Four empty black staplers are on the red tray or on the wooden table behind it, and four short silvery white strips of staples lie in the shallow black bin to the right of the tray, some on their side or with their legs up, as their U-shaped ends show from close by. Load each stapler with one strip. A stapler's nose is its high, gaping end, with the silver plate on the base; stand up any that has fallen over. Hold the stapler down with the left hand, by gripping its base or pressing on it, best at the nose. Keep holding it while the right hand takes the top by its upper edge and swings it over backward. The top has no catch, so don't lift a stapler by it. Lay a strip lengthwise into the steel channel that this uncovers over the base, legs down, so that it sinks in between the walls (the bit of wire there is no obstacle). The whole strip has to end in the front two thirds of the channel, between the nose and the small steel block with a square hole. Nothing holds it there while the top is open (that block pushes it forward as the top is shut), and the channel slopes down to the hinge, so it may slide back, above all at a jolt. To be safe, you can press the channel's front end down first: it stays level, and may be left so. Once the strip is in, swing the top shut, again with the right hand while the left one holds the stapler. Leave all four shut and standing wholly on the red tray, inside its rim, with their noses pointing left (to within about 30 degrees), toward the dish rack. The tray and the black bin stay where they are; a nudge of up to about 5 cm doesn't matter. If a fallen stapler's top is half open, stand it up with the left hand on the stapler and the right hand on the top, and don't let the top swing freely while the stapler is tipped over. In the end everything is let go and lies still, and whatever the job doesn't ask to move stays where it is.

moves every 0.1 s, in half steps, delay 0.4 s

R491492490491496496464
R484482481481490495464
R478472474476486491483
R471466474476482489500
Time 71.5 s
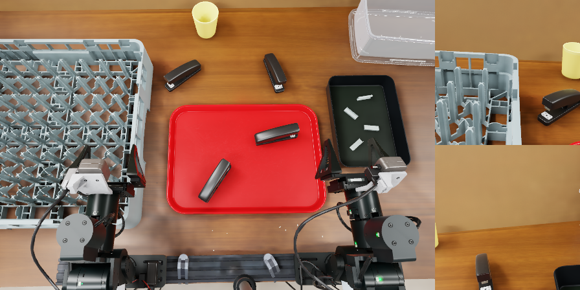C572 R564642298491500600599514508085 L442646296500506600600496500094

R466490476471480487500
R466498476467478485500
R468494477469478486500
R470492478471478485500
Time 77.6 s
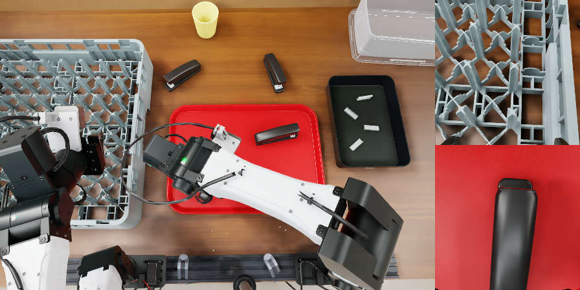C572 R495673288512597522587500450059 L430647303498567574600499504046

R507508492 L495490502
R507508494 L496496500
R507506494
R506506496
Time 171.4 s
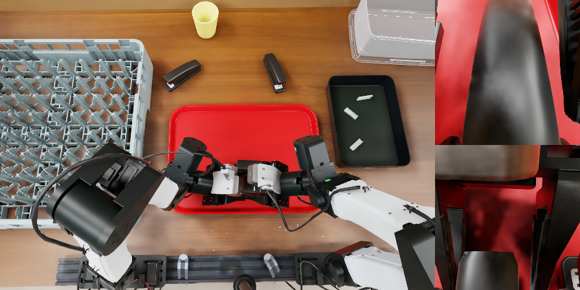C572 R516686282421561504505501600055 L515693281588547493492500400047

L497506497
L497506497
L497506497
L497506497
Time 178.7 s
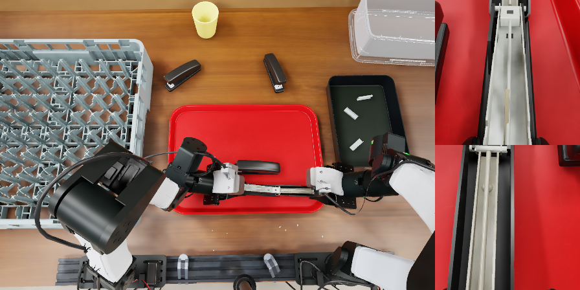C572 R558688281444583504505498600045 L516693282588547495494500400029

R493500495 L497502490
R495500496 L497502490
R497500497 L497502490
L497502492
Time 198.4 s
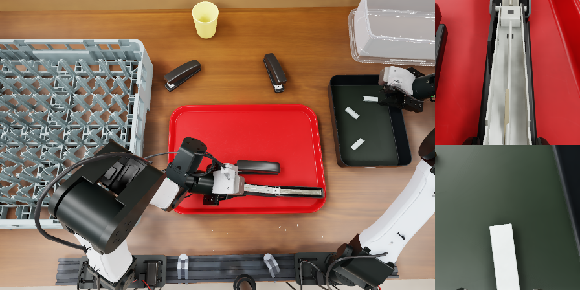C572 R612688346456588520523489597033 L516693282588546494493500400029

R493434444511510498500 L498502495
R496404438519514496500 L498502493
R509384454530516494500 L498502493
R516398463530518494500 L498502493
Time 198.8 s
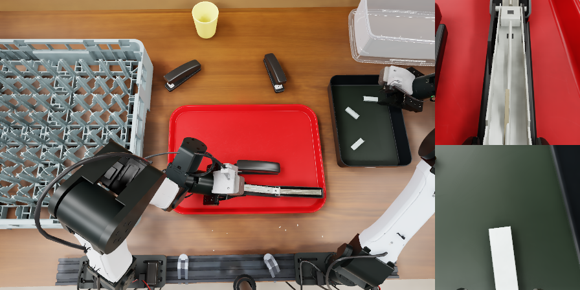C572 R611689346456587521522488597033 L516693282588546494493500400029

R510424463522518500500 L498502495
R507448471515516501500 L498502495
R506460479512512502500 L496502494
R506474483507510503500 L497502492
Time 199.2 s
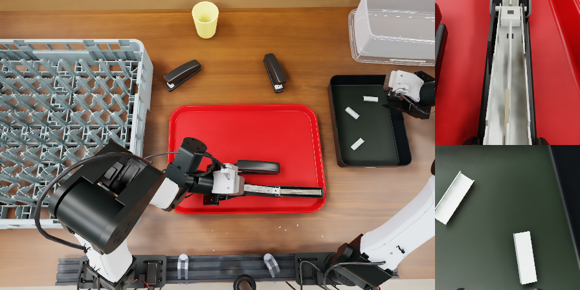C572 R610674338461585535526474593033 L516693282588546494493500400029

R508484486503508503500 L498502493
R507488488501508503500 L498502493
R509490488499508502500 L498502495
R509490488499508502500 L498502495
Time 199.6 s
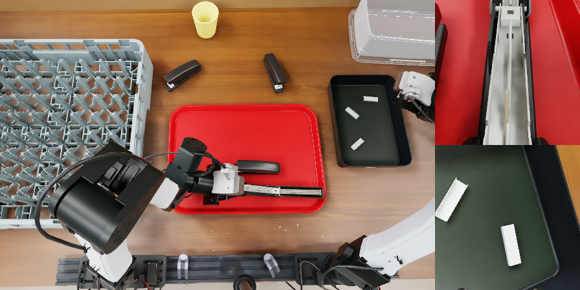C572 R610668336463582543529466590033 L516693282588546494493500400029

R511490489499508502500 L498502495
R508490490 L498502493
R504494495 L498502493
L498502493
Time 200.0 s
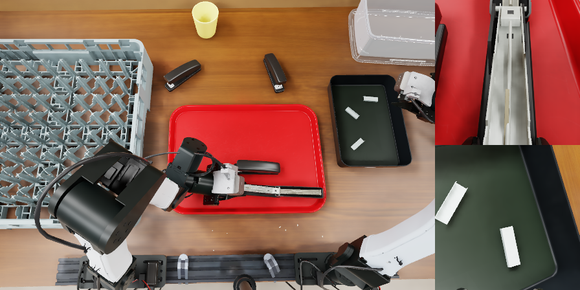C572 R610668335462582543530466589033 L516693282588546494493500400029

L498502495
L498502495
L498502495
L496502494
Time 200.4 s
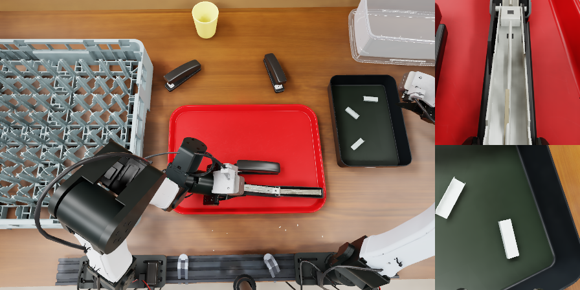C572 R611666334463582545533466588033 L516693282588546494493500400029

R501512526493494491500 L496502494
R501524554486488482500 L498502493
R507528560484486479500 L498502493
R506550558476486474500 L498502493
R514562548468488471500 L498502493
R520566548465488463500 L498502493
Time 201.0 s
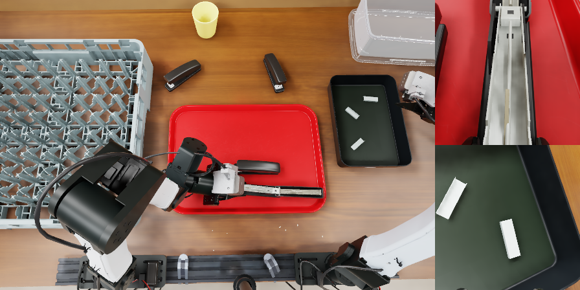C572 R611665336464583543531467589033 L516693282588546494493500400029

R521568546464488461500 L498502495
R521570536461488462500 L498502495
R522572527463488462500 L498502495
R521568508465490468500 L497502492
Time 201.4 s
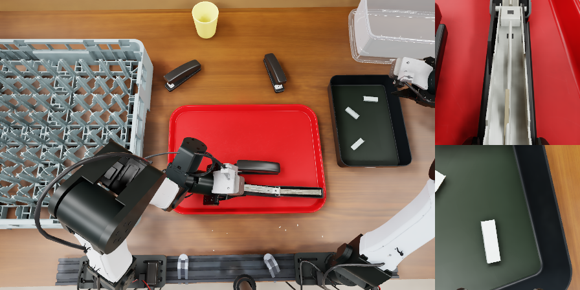C572 R611672346472592527520478595033 L516693282588546494493500400029

R518560492469494473500 L497502492
R516548487474494479500 L498502495
R512540490479496481500 L498502495
R510536497484494485500 L498502493
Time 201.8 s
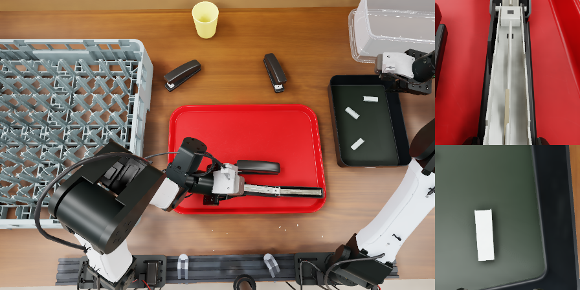C572 R612679349482598510513492599033 L516693282588546494493500400029

R505536504490494488500 L498502493
R507538511495496490500 L498502495
R505540515497496490500 L498502495
R504544512497496492500 L498502493
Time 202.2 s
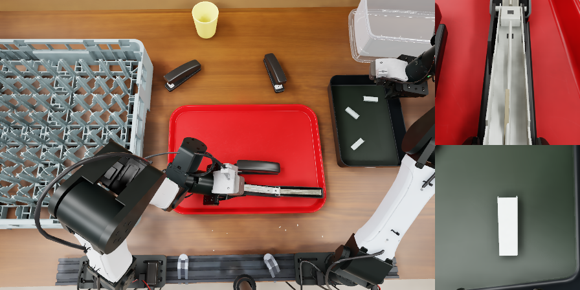C572 R613682346488599500512501599033 L516693282588546494493500400029

R500544504494496493500 L498502493
R496544499491496495500 L498502493
R495540496489496496500 L496502494
R496534499491496495500 L498502495
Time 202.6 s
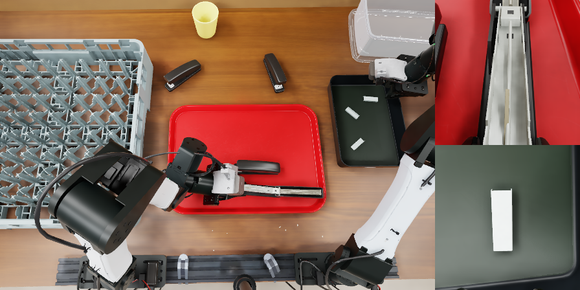C572 R614683347491600502512499599033 L516693282588546494493500400029

R497534501491496495500 L498502493
R496534499491494495500 L498502493
R496530499493496497500 L498502495
R499516502 L498502495
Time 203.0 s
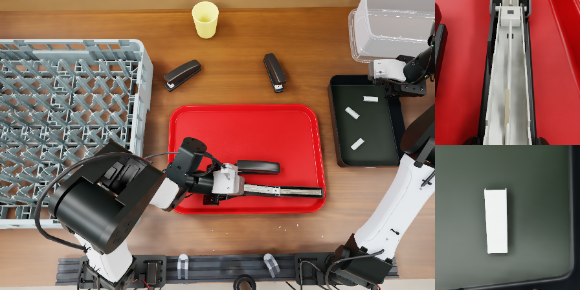C572 R614684347491600502512499599033 L516693282588546494493500400029

R503506503 L498502493
R505498504 L498502493
R504492506 L496502494
R502492505 L498502495
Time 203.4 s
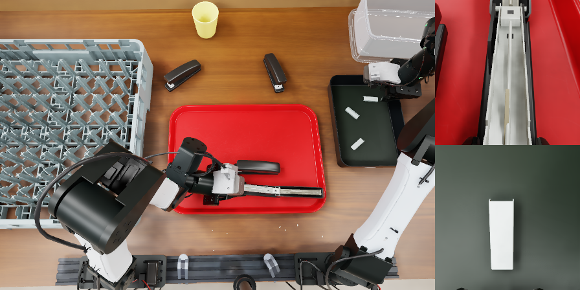C572 R614688347492600498511503599033 L516693282588546494493500400029

R502494505 L498502495
R501494503 L498502493
R501496503 L498502493
L498502495
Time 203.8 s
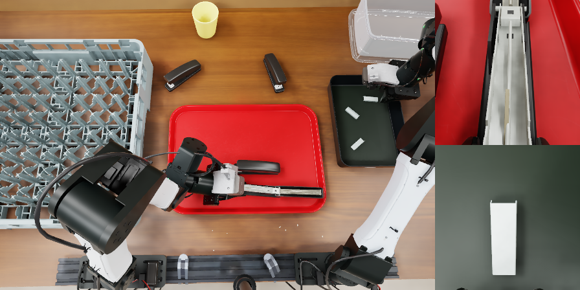C572 R614689347492600497511504599033 L516693282588546494493500400029

L498502495
R496504500502500507500 L498502495
R493508502501500513500 L498502495
R486512503501500520500 L496502494
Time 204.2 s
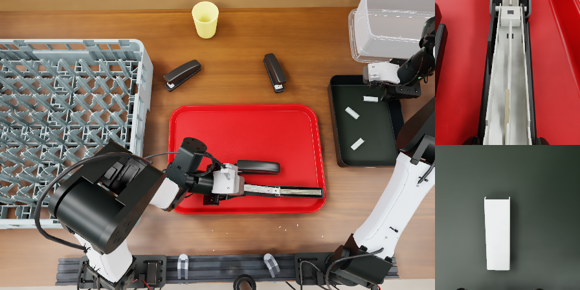C572 R614688347493600498510502599033 L516693282588546494493500400029

R478516502502500524500 L498502493
R475514497502500524500 L498502493
R478510496503500525500 L498502493
R481506495502500522500 L498502495
R488510491499502519500 L498502495
R493518491499502515500 L496502494
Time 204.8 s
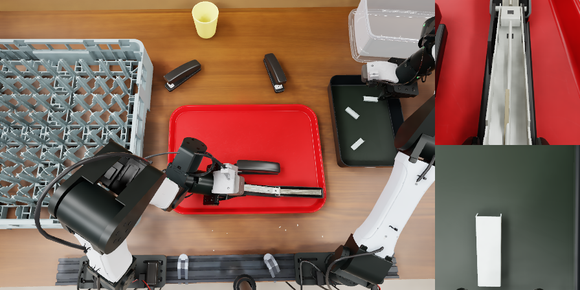C572 R611690349486599500509502600033 L516693282588546494493500400029

R496520494498502510500 L498502493
R498518493499502508500 L498502493
R499516491497504507500 L498502493
R497516490497504507500 L498502495
